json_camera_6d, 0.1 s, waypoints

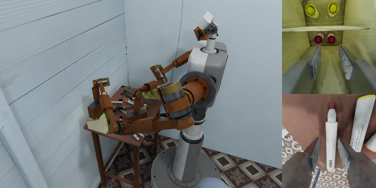R -50 252 1300, -12 88 46, 79 -19 58, 23. L -280 171 1339, 0 83 56, 39 -52 76, 24. Camera 971, 0 -83 -56
{"right": {"position": [-0.050, 0.252, 1.300], "rotation": [-0.596, -0.439, 0.673, 0.794, -0.192, 0.577], "gripper": 0.023}, "left": {"position": [-0.280, 0.171, 1.339], "rotation": [-0.921, -0.220, 0.321, 0.389, -0.519, 0.761], "gripper": 0.024}}

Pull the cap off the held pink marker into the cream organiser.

{"right": {"position": [-0.051, 0.236, 1.295], "rotation": [-0.592, -0.445, 0.671, 0.794, -0.180, 0.581], "gripper": 0.022}, "left": {"position": [-0.280, 0.154, 1.328], "rotation": [-0.922, -0.224, 0.317, 0.388, -0.522, 0.760], "gripper": 0.022}}
